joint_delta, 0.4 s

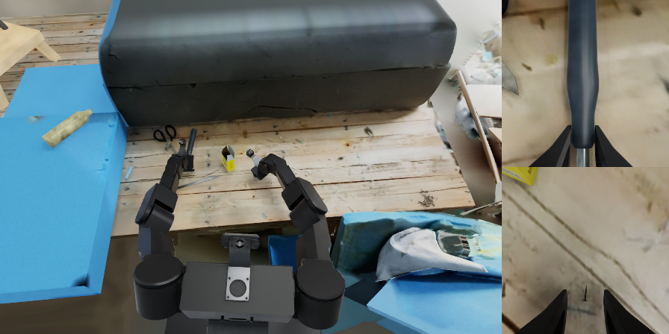R joints -58 3 55 -30 -41 28 52, 623 -30 26, 25 31 -92, 77 -64 0, 31. L joints 52 -20 -39 30 43 -3 -33, 686 316 25, 66 -4 -75, -4 -100 2, 19. Camera -168 -41 1265, 55 3 -83, 5 -100 0

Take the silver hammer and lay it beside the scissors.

L509516493458491495525481
